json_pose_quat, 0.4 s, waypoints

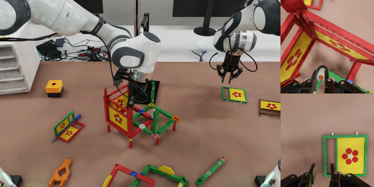R 622 -486 86, 1 1 -100, -25 -97 -1, 28. L 321 34 136, 4 26 -97, 98 -22 -2, 14. Camera -502 0 817, 81 -1 -59, 0 -100 1
{"right": {"position": [0.622, -0.486, 0.086], "rotation": [0.003, -0.992, 0.127, -0.005], "gripper": 0.028}, "left": {"position": [0.321, 0.034, 0.136], "rotation": [0.089, -0.775, -0.618, -0.097], "gripper": 0.014}}

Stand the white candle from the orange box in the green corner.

{"right": {"rotation": [0.004, -0.992, 0.129, -0.005]}, "left": {"position": [0.322, 0.031, 0.136], "rotation": [0.084, -0.781, -0.612, -0.095], "gripper": 0.000}}
